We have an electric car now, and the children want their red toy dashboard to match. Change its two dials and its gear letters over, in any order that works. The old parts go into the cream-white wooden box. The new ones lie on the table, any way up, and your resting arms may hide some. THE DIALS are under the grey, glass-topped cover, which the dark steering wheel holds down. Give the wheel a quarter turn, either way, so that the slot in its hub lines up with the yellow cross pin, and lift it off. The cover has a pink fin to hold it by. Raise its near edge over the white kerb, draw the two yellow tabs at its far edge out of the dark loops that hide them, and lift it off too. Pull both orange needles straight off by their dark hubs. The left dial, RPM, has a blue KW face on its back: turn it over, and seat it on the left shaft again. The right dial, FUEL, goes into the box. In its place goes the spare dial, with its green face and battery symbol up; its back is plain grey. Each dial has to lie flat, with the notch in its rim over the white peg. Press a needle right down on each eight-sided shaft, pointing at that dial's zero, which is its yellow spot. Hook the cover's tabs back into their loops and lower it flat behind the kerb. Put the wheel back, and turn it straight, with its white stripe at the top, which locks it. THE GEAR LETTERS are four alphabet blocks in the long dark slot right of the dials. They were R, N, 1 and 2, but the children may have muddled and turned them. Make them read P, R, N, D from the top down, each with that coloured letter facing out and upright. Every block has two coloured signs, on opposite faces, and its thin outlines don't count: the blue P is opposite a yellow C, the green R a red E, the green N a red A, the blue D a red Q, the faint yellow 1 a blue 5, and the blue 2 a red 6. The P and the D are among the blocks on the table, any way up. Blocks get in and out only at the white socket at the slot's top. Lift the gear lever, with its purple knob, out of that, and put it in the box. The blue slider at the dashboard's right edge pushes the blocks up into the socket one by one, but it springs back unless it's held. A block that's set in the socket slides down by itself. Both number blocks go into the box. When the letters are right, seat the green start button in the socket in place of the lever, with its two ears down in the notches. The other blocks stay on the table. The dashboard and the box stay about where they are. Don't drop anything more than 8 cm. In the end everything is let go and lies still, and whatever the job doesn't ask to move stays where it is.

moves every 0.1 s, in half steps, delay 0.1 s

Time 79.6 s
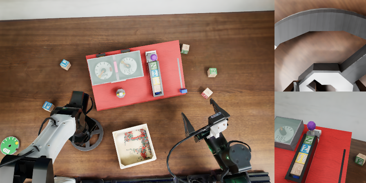C570 R551674302457504590590492543099 L456719287500600496555503584045

hold
hold
hold
L500498500501500502523
L500498500501500502523
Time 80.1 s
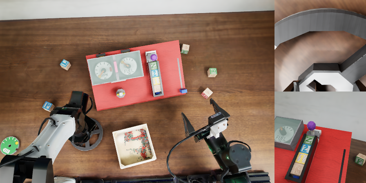C570 R551674302457504590590492543099 L456719288500600496554503584046

L498498501501500502519
hold
hold
hold
hold
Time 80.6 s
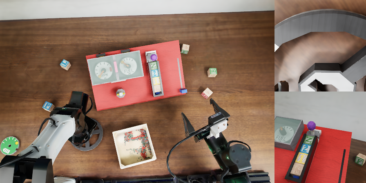C570 R551674302457504590590492543099 L455719287500600496554503584066

hold
L503480501
L503460501
L507434527507508501500
L512416562517516504500
L522412590523528508494
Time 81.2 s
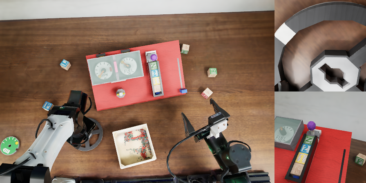C570 R551674302457504590590492543099 L455713287499600495554505584066

L531414602523540510494
L537422606524546512492
L540432603521548515494
L544436597520548518492
L547436595520548518495
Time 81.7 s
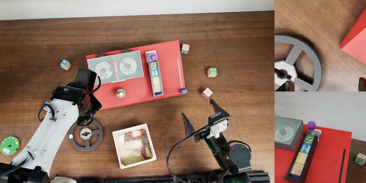C570 R551674302457504590590492543099 L462696306494599513572495569055

L554436595521548520493
L559438592521548520495
L559446582519544520492
L556454574516540519494
L550462564514534518500
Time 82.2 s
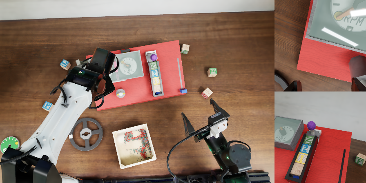C570 R551674302457504590590492543099 L473684323490595530589494546043

L548468558513532516500
L545472553512528514500
L541476548512524513500
L538482545511522511500
L530488537509518507500
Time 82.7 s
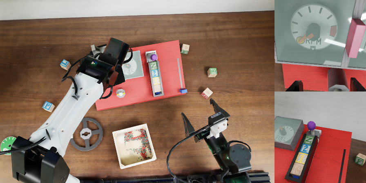C570 R551674302457504590590492543099 L481678331489591539595499531042

L527496534507514506500
L524502531506512504500
L524506533506510504500
L521508530504510505500
L522508528504510505500
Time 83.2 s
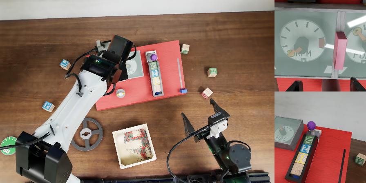C570 R551674302457504590590492543099 L483678335489590543597500526042

L523506530503510503500
L522504528503510503500
L521502524503508503500
L519500520503508503500
L518496518504506500500
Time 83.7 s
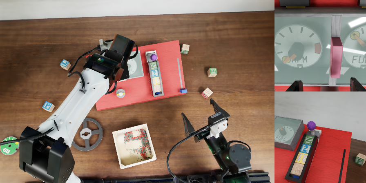C570 R551674302457504590590492543099 L484680337488589544597501524042

L518496518504506500500
L518498517503506501500
L518498517503506501500
L513500512
L507500508
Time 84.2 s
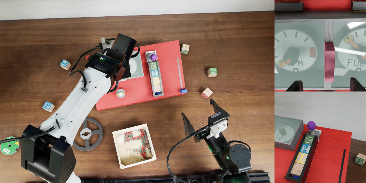C570 R551674302457504590590492543099 L485680339489589545598501522042

L502498504
L502498504
hold
hold
hold
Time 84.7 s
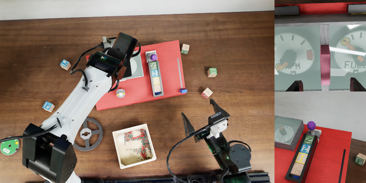C570 R551674302457504590590492543099 L486679340489588545598501521042

hold
L499512507
L498522512502500499500
L496526510
L491532504
L488540498495500504500
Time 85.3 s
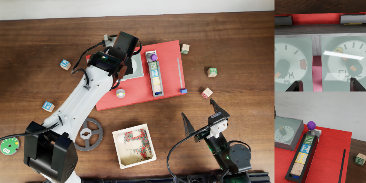C570 R551674302457504590590492543099 L488679343491587549598499520042

L488542496495500504500
L484544493493498505500
L484542492491498504500
L484542492491498504500
L482540492491498504500
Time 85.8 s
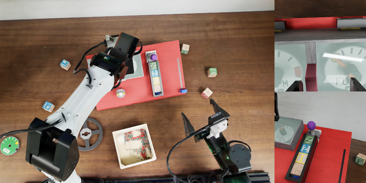C570 R551674302457504590590492543099 L488682345491586551598499519042

L483536490493498503500
L482534488493498503500
L479530487493498503500
L479528487491498504500
L482526488493498503500
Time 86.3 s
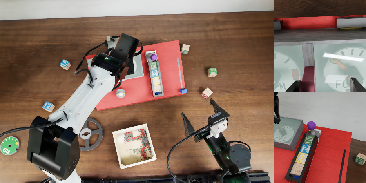C570 R551674302457504590590492543099 L489684345491586551598499519042

L480526489493498503500
L483522490493498503500
L489510494
L497504497
L498504496
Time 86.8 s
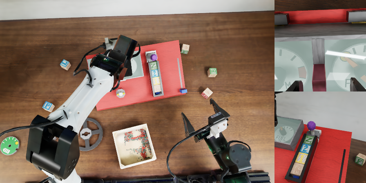C570 R551674302457504590590492543099 L486686344490587548598501520042

L498504496
L498504496
L498504496
hold
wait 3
L502500499499500498460
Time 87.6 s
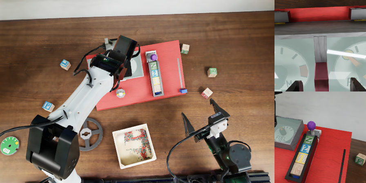C570 R551674302457504590590492543099 L486687344489587548598501520042

L502500499499500498460
L503500501499500498483
L504500500501500497490
L505500502501500497490
L504500500501500497490
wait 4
L503496501495500498490
L501492502488500496490
L502486504483500494490
